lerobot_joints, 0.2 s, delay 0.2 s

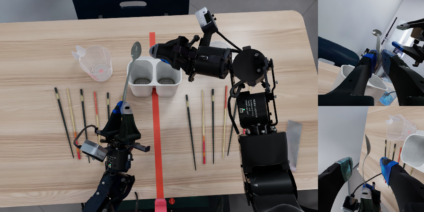R joints 34 12 -7 72 76 -2 -69, 402 -4 265, 38 86 -35, 20 -45 -87, 37. L joints 4 -9 33 64 -33 -14 -64, 306 75 213, 88 -16 44, -38 -79 48, 7. Camera 140 7 754, 28 -2 -96, -5 -100 1
{"right_j1.pos": 34.0, "right_j2.pos": 12.1, "right_j3.pos": -7.2, "right_j4.pos": 71.6, "right_j5.pos": 75.6, "right_j6.pos": -2.2, "right_j7.pos": -69.1, "right_grip.pos": 40, "left_j1.pos": 3.5, "left_j2.pos": -9.4, "left_j3.pos": 33.1, "left_j4.pos": 63.7, "left_j5.pos": -32.6, "left_j6.pos": -13.9, "left_j7.pos": -64.1, "left_grip.pos": 8}

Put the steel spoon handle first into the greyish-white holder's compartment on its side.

{"right_j1.pos": 33.9, "right_j2.pos": 12.0, "right_j3.pos": -7.1, "right_j4.pos": 71.6, "right_j5.pos": 75.4, "right_j6.pos": -2.0, "right_j7.pos": -69.2, "right_grip.pos": 40, "left_j1.pos": 3.4, "left_j2.pos": -9.5, "left_j3.pos": 33.1, "left_j4.pos": 63.7, "left_j5.pos": -32.5, "left_j6.pos": -14.3, "left_j7.pos": -64.5, "left_grip.pos": 0}
